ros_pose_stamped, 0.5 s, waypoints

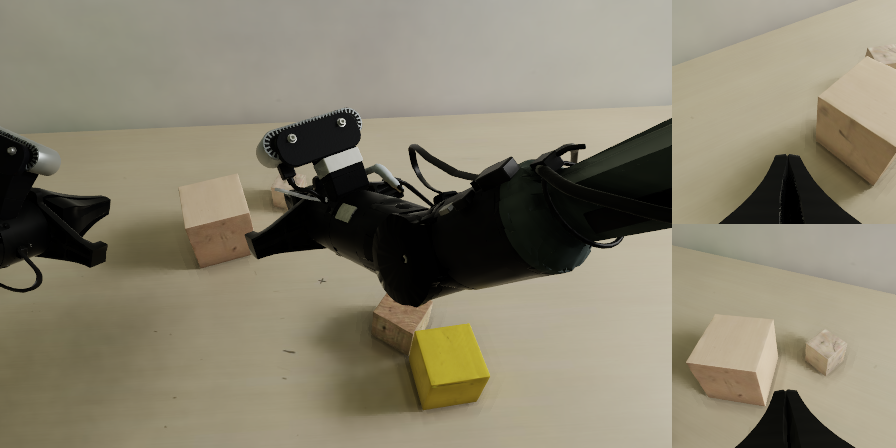R 359 27 145, 72 49 -48, 53 -84 -6, 0. L 378 257 122, 81 -31 -50, -42 -90 -12, 0. Camera 12 -21 482, 68 1 -73, -1 -100 -2
right_pose: {position: {x: 0.3588, y: 0.0272, z: 0.1446}, orientation: {x: -0.832, y: -0.223, z: -0.480, w: 0.168}}
right_gripper: {position: 0.0000}
left_pose: {position: {x: 0.3783, y: 0.2574, z: 0.1216}, orientation: {x: 0.840, y: -0.217, z: 0.495, w: 0.057}}
left_gripper: {position: 0.0000}

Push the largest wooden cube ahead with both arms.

right_pose: {position: {x: 0.3438, y: 0.0929, z: 0.0710}, orientation: {x: -0.815, y: -0.279, z: -0.482, w: 0.159}}
left_pose: {position: {x: 0.3888, y: 0.2256, z: 0.0577}, orientation: {x: 0.835, y: -0.231, z: 0.482, w: 0.132}}
